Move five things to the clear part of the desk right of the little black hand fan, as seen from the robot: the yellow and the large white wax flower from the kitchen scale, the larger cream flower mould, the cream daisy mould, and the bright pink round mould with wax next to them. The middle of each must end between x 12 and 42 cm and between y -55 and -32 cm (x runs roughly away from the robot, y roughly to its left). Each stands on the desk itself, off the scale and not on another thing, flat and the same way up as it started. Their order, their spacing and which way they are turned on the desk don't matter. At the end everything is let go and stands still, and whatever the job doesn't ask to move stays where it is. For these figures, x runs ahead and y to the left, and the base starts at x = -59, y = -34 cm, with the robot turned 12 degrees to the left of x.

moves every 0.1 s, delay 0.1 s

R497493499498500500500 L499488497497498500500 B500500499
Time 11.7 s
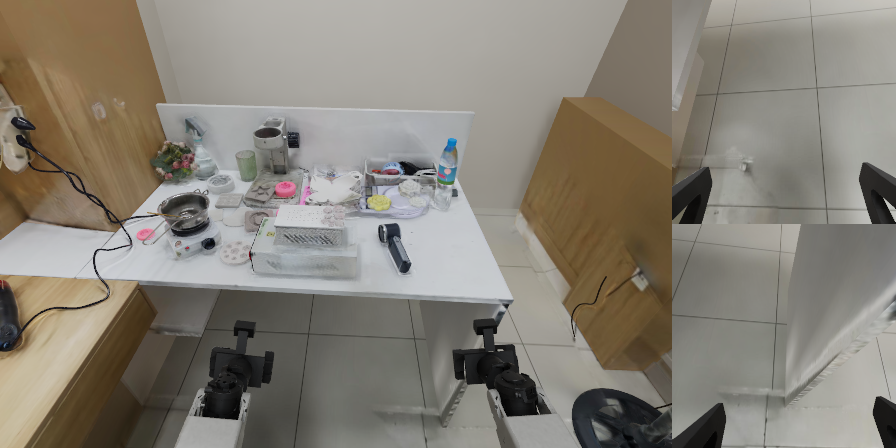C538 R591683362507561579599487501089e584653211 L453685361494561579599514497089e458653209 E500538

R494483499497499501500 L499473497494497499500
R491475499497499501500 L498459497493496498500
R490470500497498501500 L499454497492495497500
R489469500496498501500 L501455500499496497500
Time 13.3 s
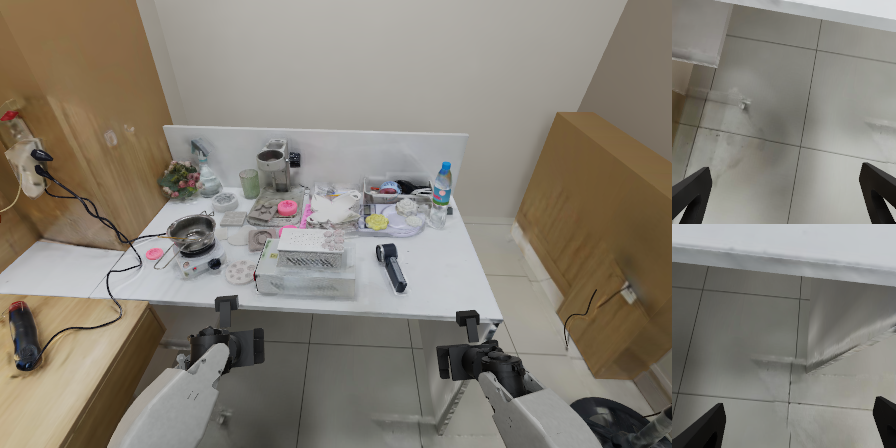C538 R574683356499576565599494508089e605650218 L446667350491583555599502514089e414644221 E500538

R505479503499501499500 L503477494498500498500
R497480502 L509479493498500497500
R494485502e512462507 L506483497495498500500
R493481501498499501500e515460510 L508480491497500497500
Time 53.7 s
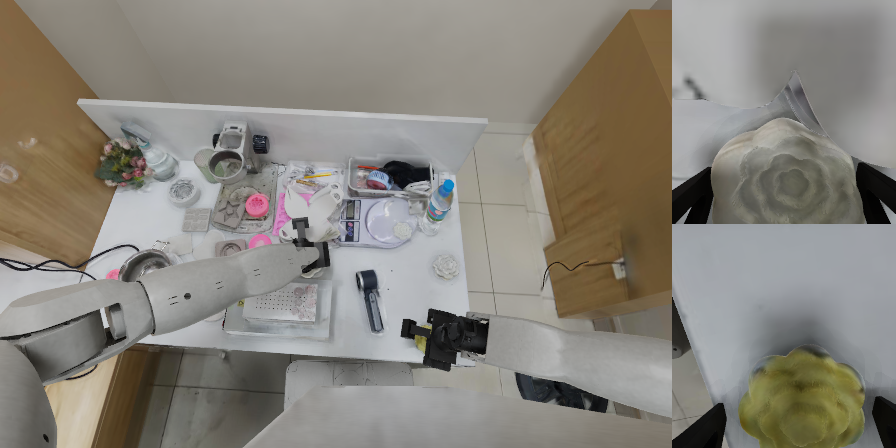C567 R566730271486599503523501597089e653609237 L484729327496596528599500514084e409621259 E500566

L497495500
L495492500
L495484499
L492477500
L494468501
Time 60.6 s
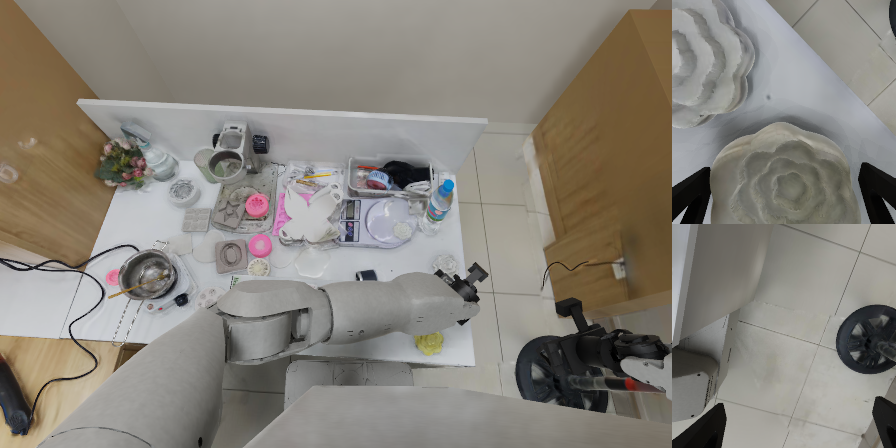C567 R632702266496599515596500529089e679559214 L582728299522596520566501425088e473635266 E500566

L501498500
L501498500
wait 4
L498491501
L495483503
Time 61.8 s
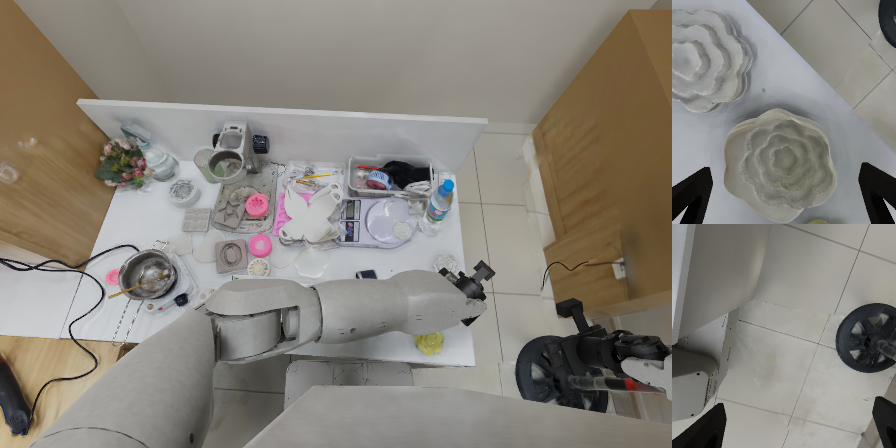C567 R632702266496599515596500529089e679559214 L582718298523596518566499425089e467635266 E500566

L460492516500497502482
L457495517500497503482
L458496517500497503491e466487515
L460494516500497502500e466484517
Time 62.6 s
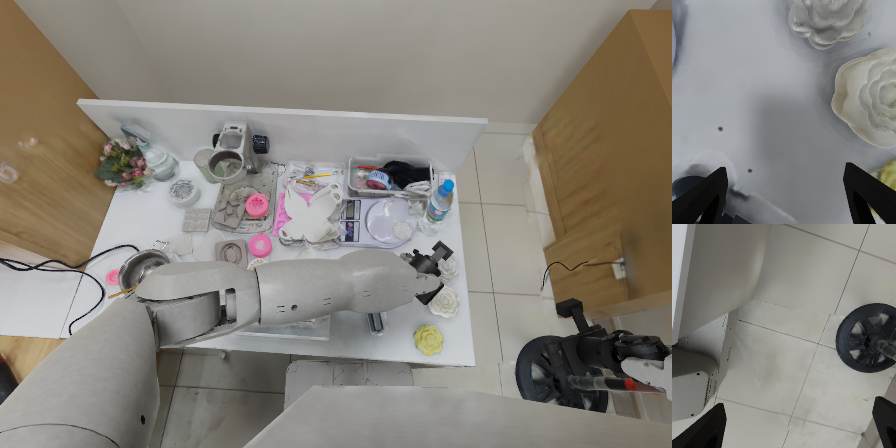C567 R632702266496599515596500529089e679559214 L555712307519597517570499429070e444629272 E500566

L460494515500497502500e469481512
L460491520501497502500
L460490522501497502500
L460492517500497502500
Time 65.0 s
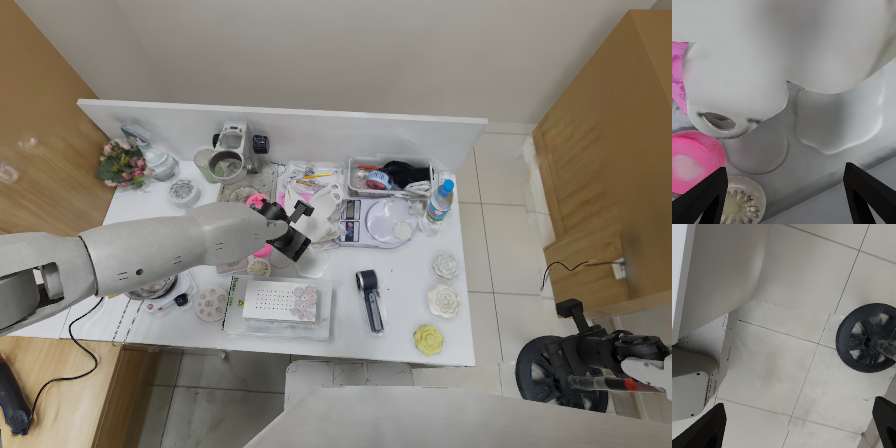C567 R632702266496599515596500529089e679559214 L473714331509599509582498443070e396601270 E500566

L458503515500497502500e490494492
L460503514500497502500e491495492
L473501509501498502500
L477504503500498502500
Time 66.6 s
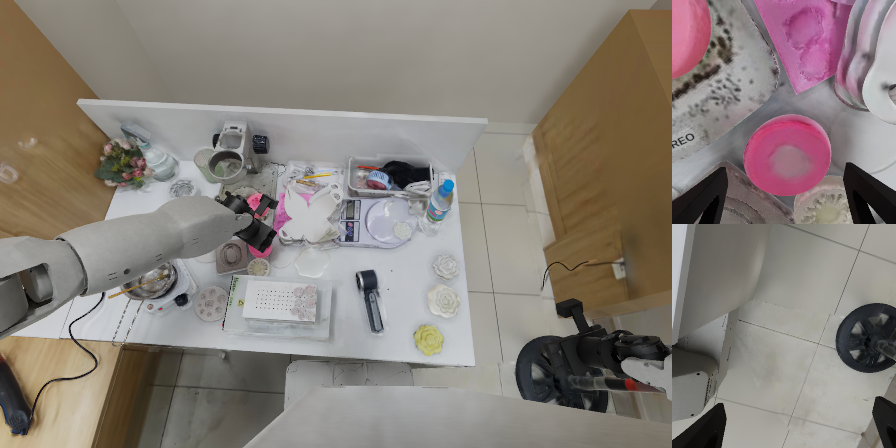C567 R632702266496599515596500529089e679559214 L451723338505599509585500447070e394601267 E500566

L499499502
L499498502
L499498502
L499498502
L499498501
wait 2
L498503500
L497506500501500501500
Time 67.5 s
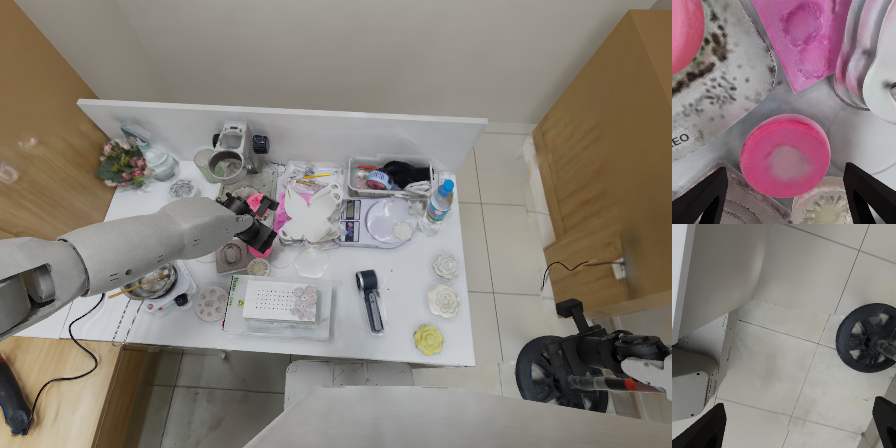C567 R632702266496599515596500529089e679559214 L451723338505599509585500447070e395602267 E500566

L497510499
L501512497
L502512497
L503511498
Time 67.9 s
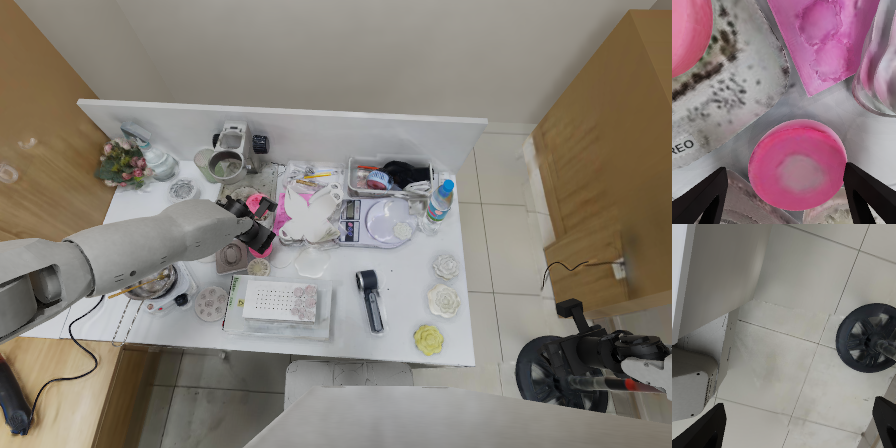C567 R632702266496599515596500529089e679559214 L449727339504599510585502447070e396603267 E500566

L502508499
L502506499
L500504498499500500460
L499502498499500500460e501503496
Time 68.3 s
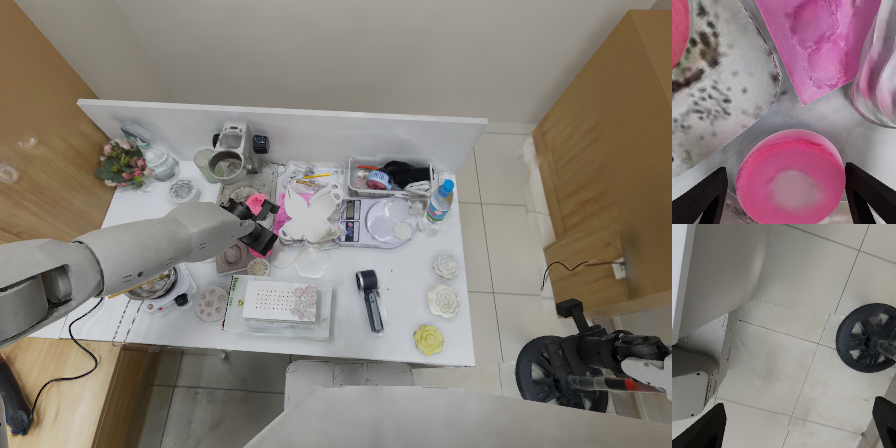C567 R632702266496599515596500529089e679559214 L451730338505599509585500447064e398605268 E500566

L497501499500500501460e500503496
L497502498500500501460
L498501497500500501460
L497497500
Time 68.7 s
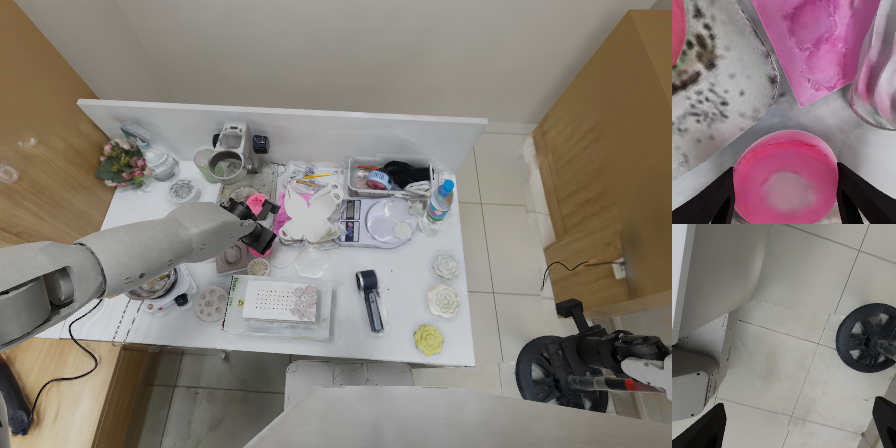C567 R632702266496599515596500529089e679559214 L451730339506599509585500447058e398605267 E500566

L496494501
L497484502
L498477502
L497467502
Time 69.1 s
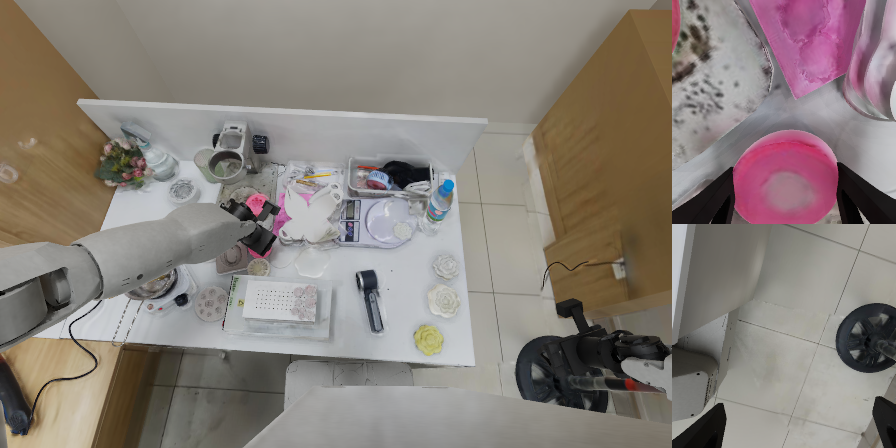C567 R632702266496599515596500529089e679559214 L451728337505600508584501446058e397604266 E500566

L497458507
L499454506
L498456505
L498474502
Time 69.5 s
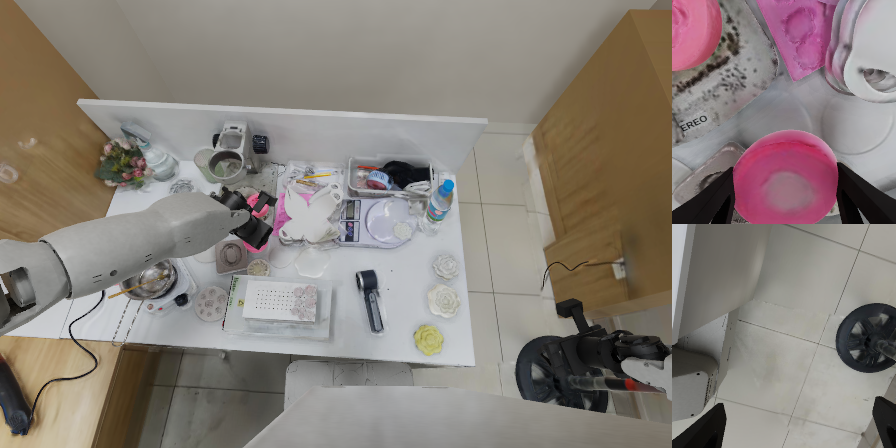C567 R632702266496599515596500529089e679559214 L451714338505600509584501446058e391599265 E500566

L498489502
L498496502
L500497501
L501498501
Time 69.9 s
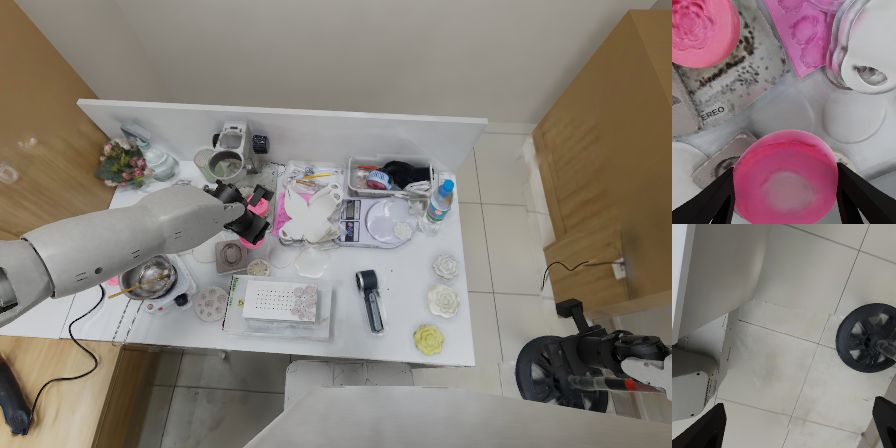C567 R632702266496599515596500529089e679559214 L449709338505599509585501447058e388596264 E500566

L501498500
L501498500
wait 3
L509498497
L518497494500502500490
L529497491500503499490
L536498488499504499490e509502511
L539499487499504499490e511502513
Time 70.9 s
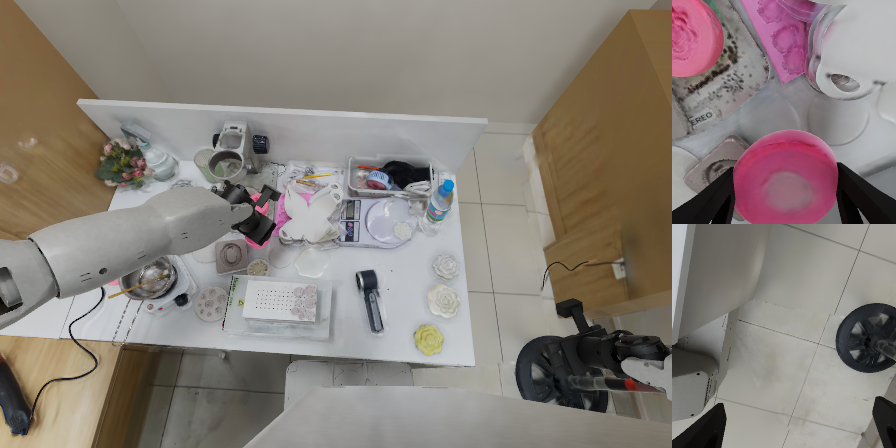C567 R632702266496599515596500529089e679559214 L456708337504599509584502445058e390597265 E500566

L538497489500504499490
L537492497502503499490
L536493494501504500490
L537497488500504500490
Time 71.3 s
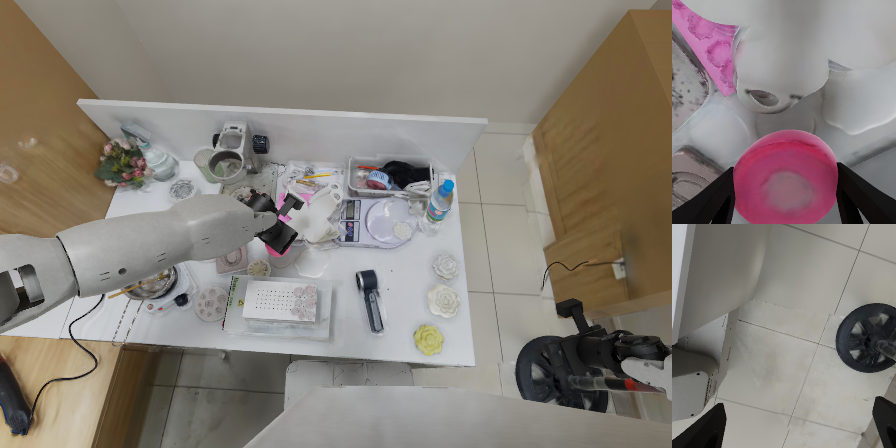C567 R632702266496599515596500529089e679559214 L469708332505599509581502441058e394600268 E500566

L538498488500504499490
L538498487499504499490e515504513
L536498487499504499490e516502514
L537496489500504499490
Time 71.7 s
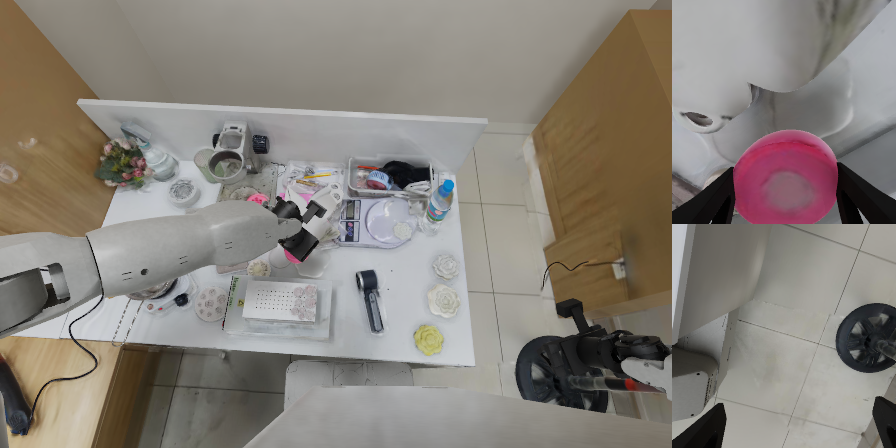C567 R632702266496599515596500529089e679559214 L482708326505600507578500437058e399603271 E500566

L538492496502503499490
L538494492501503499490
L538497487500504499490
L537498486500504499490e520506512
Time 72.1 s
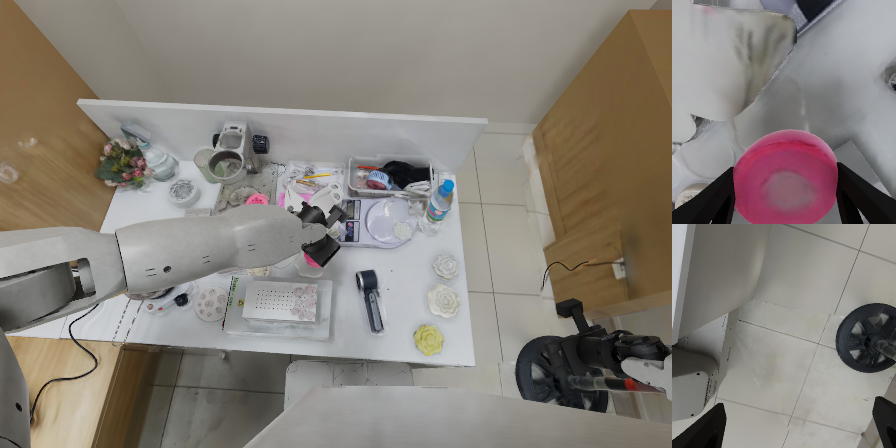C567 R632702266496599515596500529089e679559214 L496706324506599509575502434058e405606275 E500566

L537499485500504500490e521505513
L537498486500504500490
L538495490501504499490
L537496489500504499490
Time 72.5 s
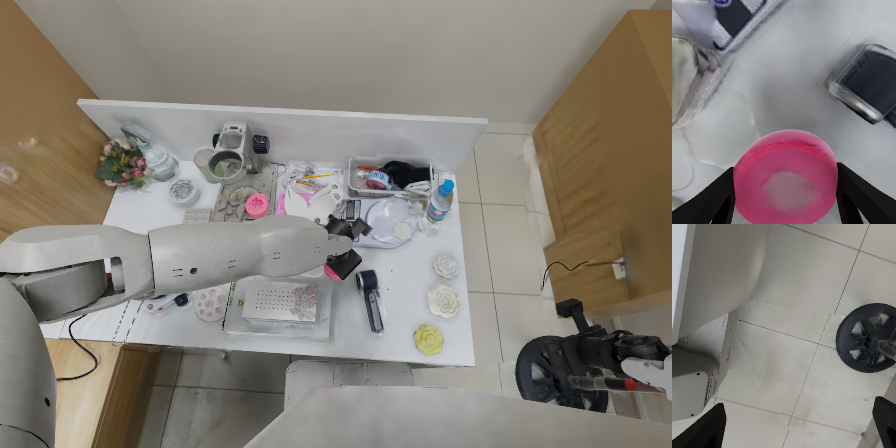C567 R632702266496599515596500529089e679559214 L509707317505600507571501430058e413609278 E500566

L536498485499504499490
L536499484500504499490
L535500484500504500490
L535500483500504500490e526504511
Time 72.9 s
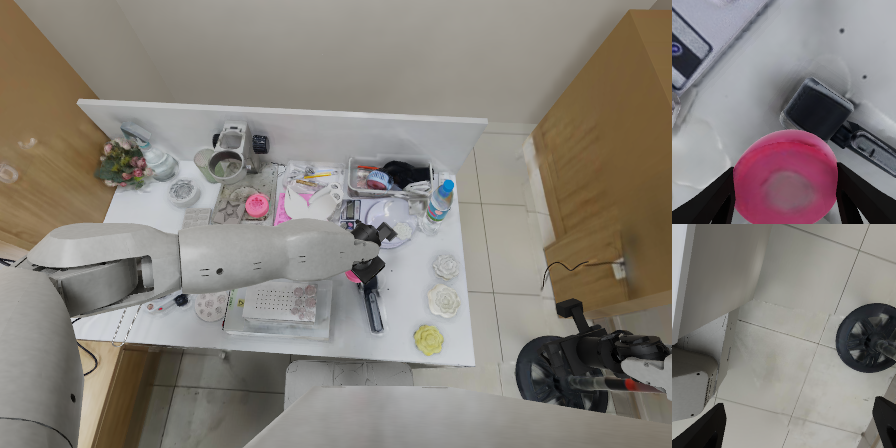C567 R632702266496599515596500529089e679559214 L522705313507599508568502427058e421613281 E500566

L536499483500504499490e527503512
L536498484500504499490
L537495492501503499490
L536497489500503500490
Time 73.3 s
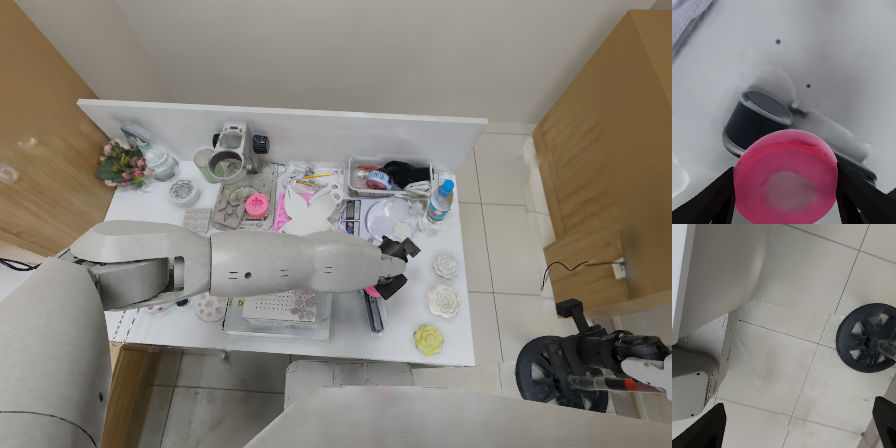C567 R632702266496599515596500529089e679559214 L535706306507600507564501423058e431616283 E500566

L536499485500503500490
L535503484500504499490e530504506
L535507483499504499490e531504505
L528516487
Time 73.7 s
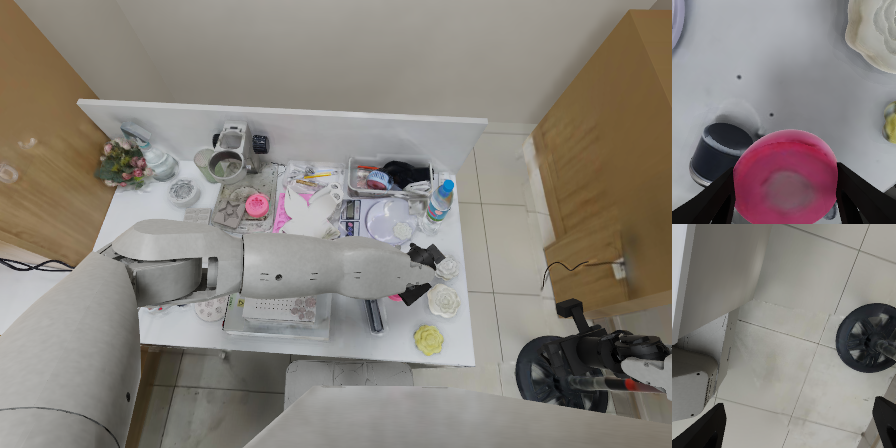C567 R632702266496599515596500529089e679559214 L547707301507600507560501420058e441618284 E500566

L524522493500502499490
L514529495
L506529496
L503521496e509511487
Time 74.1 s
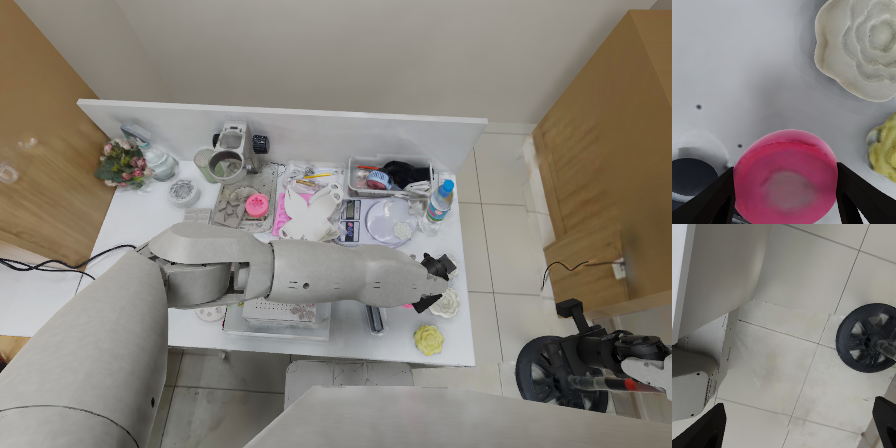C567 R632702266496599515596500529089e679559214 L555716299508599507558501418058e450621284 E500566

L502517498e507512486
L502516497
L501515495
L502511499
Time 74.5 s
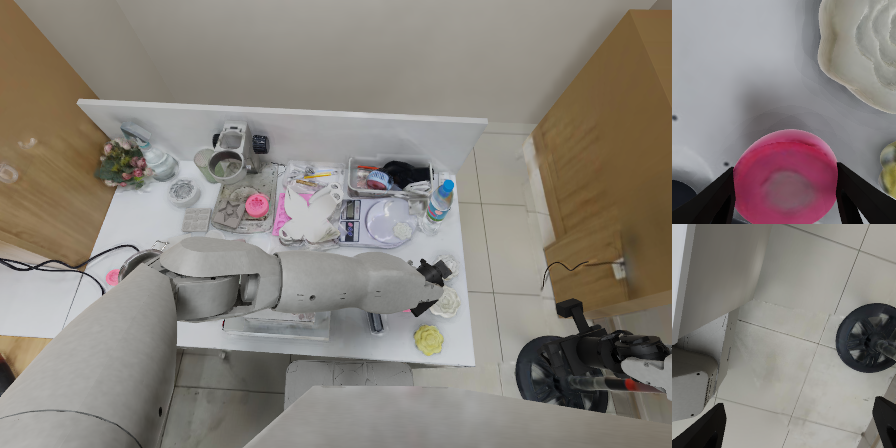C567 R632702266496599515596500529089e679559214 L554724298508600506558501418058e453625280 E500566

L503507500e504507490
L503506500e504508489
L501508496
L499510493
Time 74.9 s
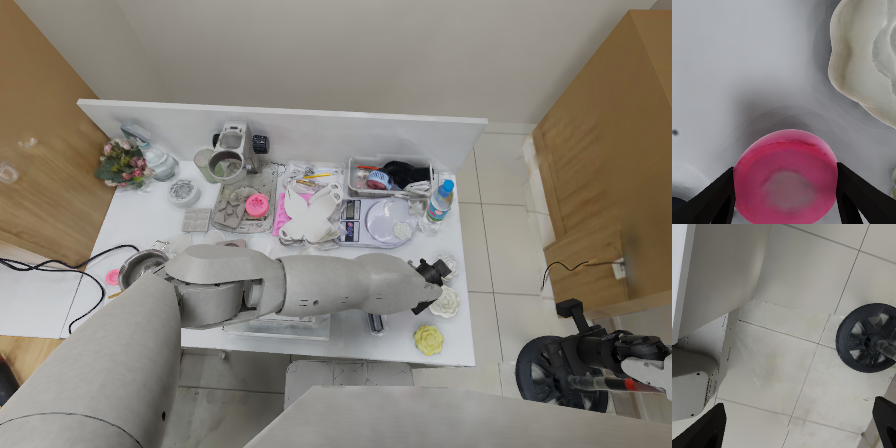C567 R632702266496599515596500529089e679559214 L555727300508599507558501419058e454627278 E500566

L501508497
L503504500
L504501500501500500533e503503494
L504500501501499499533e502503494
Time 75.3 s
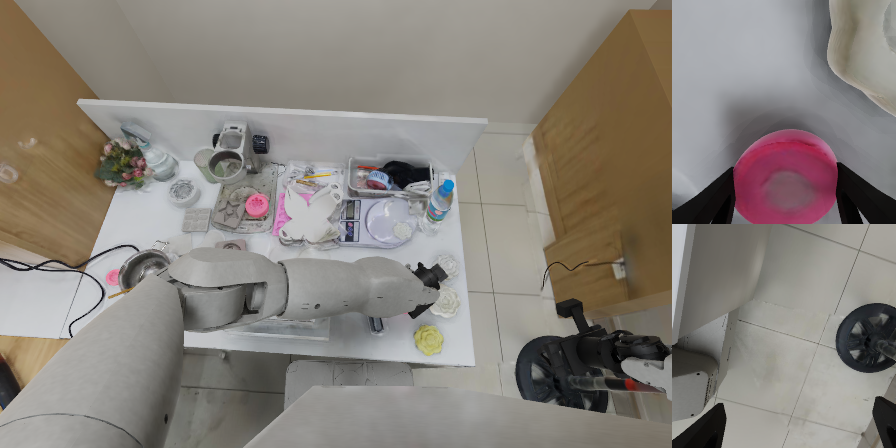C567 R632702266496599515596500529089e679559214 L554730298507600506558501418059e455628277 E500566

L503501499501499499528
L501501497500500500508
hold
hold
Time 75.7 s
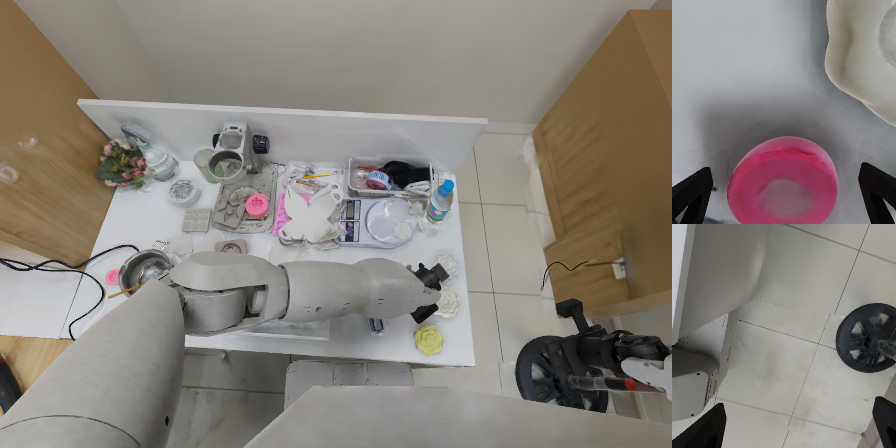C567 R632702266496599515596500529089e679559214 L555730298508599507558501418089e455629276 E500566

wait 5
L497491502
L495483504
L495471504
L492467504
